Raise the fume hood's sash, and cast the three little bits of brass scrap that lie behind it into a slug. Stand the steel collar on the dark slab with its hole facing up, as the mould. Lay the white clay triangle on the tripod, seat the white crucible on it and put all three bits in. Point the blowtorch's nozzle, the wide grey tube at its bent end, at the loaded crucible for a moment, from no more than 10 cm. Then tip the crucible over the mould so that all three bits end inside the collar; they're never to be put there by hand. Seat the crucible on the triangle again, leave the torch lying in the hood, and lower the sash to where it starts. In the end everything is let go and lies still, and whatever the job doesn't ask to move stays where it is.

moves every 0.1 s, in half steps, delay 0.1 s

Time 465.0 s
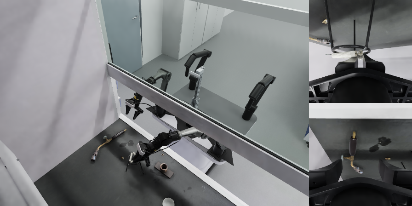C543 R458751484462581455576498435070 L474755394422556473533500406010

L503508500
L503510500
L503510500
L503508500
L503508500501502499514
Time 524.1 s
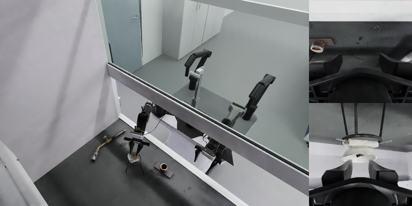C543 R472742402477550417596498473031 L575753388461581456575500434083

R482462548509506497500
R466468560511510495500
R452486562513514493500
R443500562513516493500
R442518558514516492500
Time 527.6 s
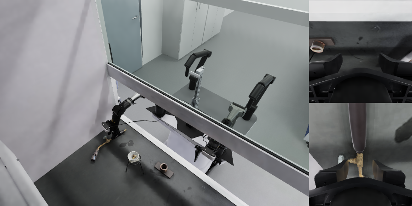C543 R423775457468590471565498424046 L575753388461581456575500434083

R499506499
R497514497
R493530493
R488542490
R486546488
R488542490
R489528491
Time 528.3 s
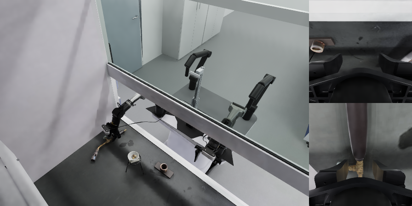C543 R422783456469591472565499424046 L575753388461581456575500434083

R492516494
R493506496
R496502496
R496500496497500503460
R496500496499500501460
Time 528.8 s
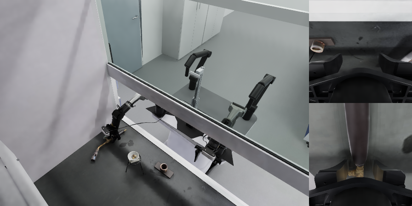C543 R422785456469591472565499424032 L575753388461581456575500434083

R496500496499500501469
R499498496499500501481
R499498496499500501481
R499498496499500501481
R499498496
R497498497
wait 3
R493476493497500503490
R490454490494500506490
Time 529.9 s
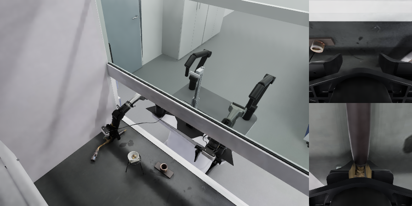C543 R421785456468590471565499424020 L575753388461581456575500434083

R504430496498486510490
R520406503502474514490
R531374501502448531490
R536346494499432545490
R539332485497420558490
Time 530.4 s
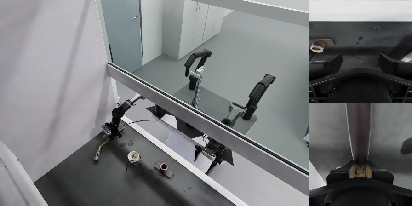C543 R423776457467590470579509440020 L575753388461581456575500434083

R542336480494418564490
R537346481494424566490
R530350482494430569490
R523352484493442568490
R516352485491448566490
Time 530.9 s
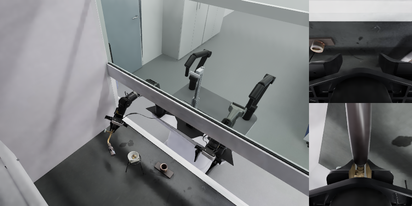C543 R429753454457577452589543490020 L575753388461581456575500434083

R512350486490456565490
R510348488487460565490
R509346489487464568490
R509344489488466569490
R515350483488470569490
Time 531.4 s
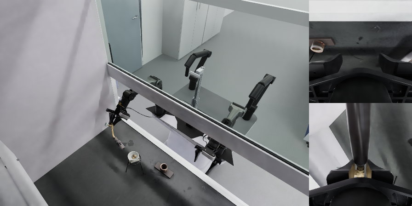C543 R431734453448561440566573517020 L575753388461581456575500434083

R522356477487472570490
R531388465484480556490
R536422460483486543490
R532446464482492528490
R525456471480496516490
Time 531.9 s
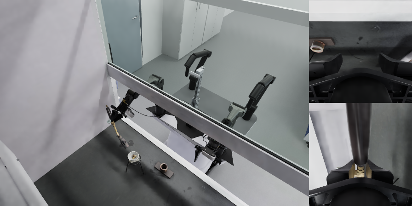C543 R436726448443548433539587529020 L575753388461581456575500434083

R516448479478498512490
R510438485477498511490
R506434489477498511490
R505434490478498512490
R505434490480498511490
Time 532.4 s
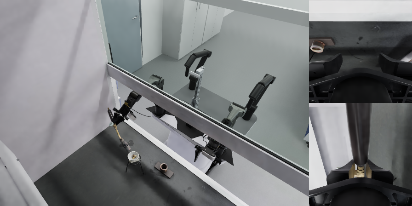C543 R438728446443547433539588529020 L575753388461581456575500434083

R505434490480498511490
R506434492479496509490
R504438493481498509490
R503448494483498508490
R503464497489498505490
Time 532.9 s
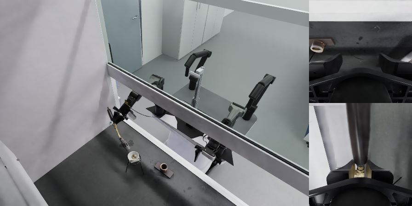C543 R438722445442540430535591523020 L575753388461581456575500434083

R501484499
hold
R500504500
R500504500
R500504500
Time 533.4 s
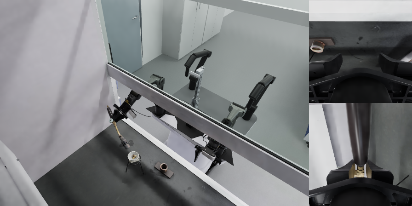C543 R438720445442538428533592521020 L575753388461581456575500434083

R500504500
R499504501
hold
hold
hold
hold
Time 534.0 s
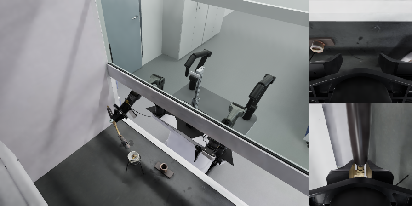C543 R438720445442538428533592521020 L575753388461581456575500434083

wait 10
R497494503
R493488507499502501490
R477480522497504497490
R458472537493506493490
R452492540488514473490
R454514533484520454490
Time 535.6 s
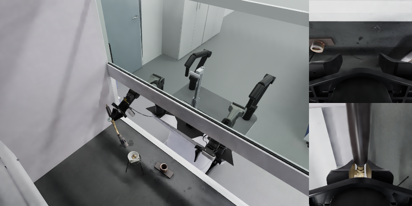C543 R434718449442539429539590518020 L575753388461581456575500434083

R464542517483528439490
R470562506482532429490
R475578499482538423490
R475584499482544420490
R475586499482552420490
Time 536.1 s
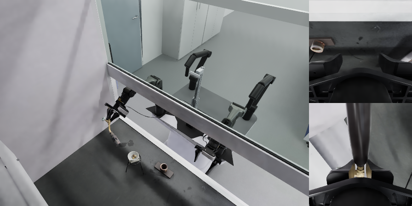C543 R428727452446555436572570498020 L575753388461581456575500434083

R474588502482558420490
R474594505485564420490
R474600511488568423490
R481630521498574422490
R488658528506578422490
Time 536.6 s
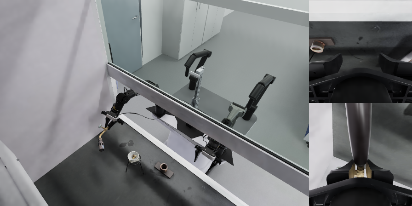C543 R422748451457576452586519452020 L575753388461581456575500434083

R491656528509566437490
R494644525511556451490
R497606523511536471490
R502578523510520482490
R504556521509510489490
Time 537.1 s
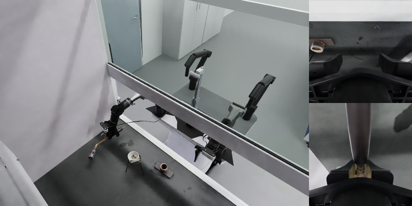C543 R420775453468589468565497424020 L575753388461581456575500434083

R505544520509504495490
R506540521509502495490
R508538523509502495490
R508534523511500495490
R508530523511500495490
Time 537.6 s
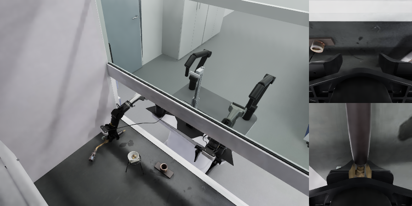C543 R420782452468589468565496424020 L575753388461581456575500434083

R509522524511500495490
R509518524511500495490
R509514524511500495490
R509510524510500496490
R509510524510500496490
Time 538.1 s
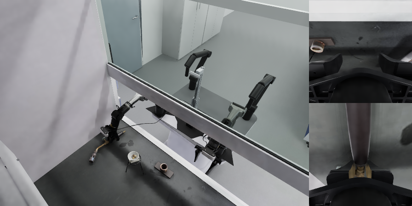C543 R420784452468589468565496424020 L575753388461581456575500434083

R509508524510502496490
R511506526511502495490
R509504524509500495490
R509504519507500496526
R507502513506500497526
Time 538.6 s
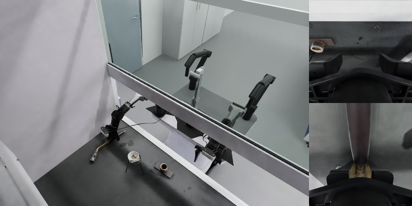C543 R421784454468590470564497423025 L575753388461581456575500434083

R504502507503500497521
R506518506506500494500
R506522506506500494500
R503520503
R501518501
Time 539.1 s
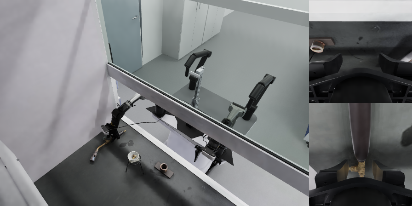C543 R421782455468590470564498423045 L575753388461581456575500434083

R501516501
R500510500
R500504500
hold
hold
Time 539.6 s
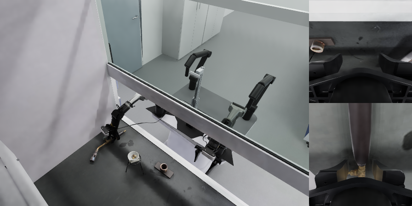C543 R421784455469591472564498423045 L575753388461581456575500434083

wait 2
R496474496497500503500
R493452490494500506500
R509432497496498504500
R527424508499496501500
R553400489488486508500
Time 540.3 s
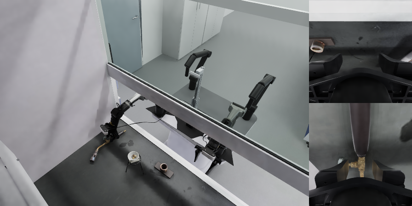C543 R421777455468590471564498423045 L575753388461581456575500434083

R570376461474476516500
R590372429461466526500
R602384407453460528500
R605398398448460533500
R605402395445462532500
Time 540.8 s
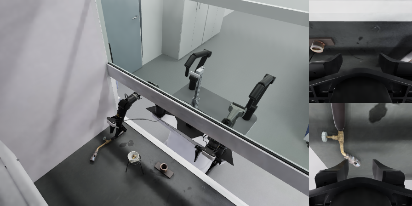C543 R434756446464578450577495437045 L575753388461581456575500434083

R598408399445468532500
R593410404445472530500
R586418410448476527540
R580424416451480524540
R573428423453484523526
